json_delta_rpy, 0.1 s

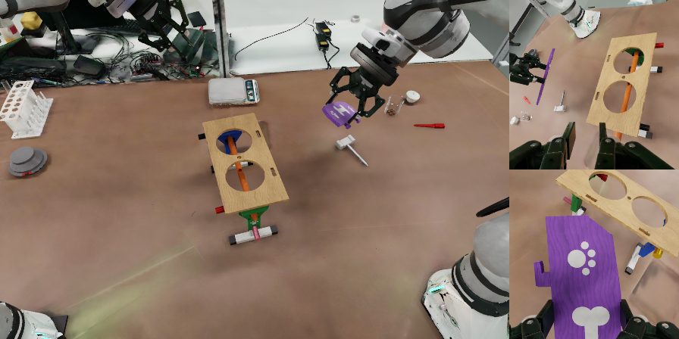R 436 -289 259, -18 58 -80, 74 62 28, 72. L 519 95 426, -34 -61 -72, -42 78 -47, 30. Camera -202 3 857, 62 -6 -79, -10 -99 0

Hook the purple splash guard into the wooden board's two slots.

{"right": {"position": {"x": -0.4, "y": 13.3, "z": 6.1}, "rotation": {"roll": 1.5, "pitch": 0.1, "yaw": 0.9}, "grip": 0.36}, "left": {"position": {"x": -0.2, "y": 0.1, "z": -0.6}, "rotation": {"roll": -0.1, "pitch": -0.3, "yaw": 0.0}}}
